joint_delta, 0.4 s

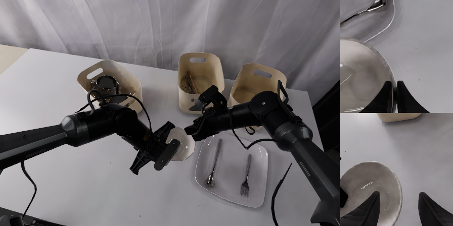R joints 8 107 -82 47 60 -62, 374 -52 171, 11 66 -74, 85 -45 -28, 42. L joints -39 99 -69 -25 47 100, 278 14 128, 8 -42 -90, -85 44 -28, 6. Camera 83 -45 641, 56 13 -82, 22 -98 0

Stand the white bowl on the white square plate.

R520524546547433440499 L500500499501501499494
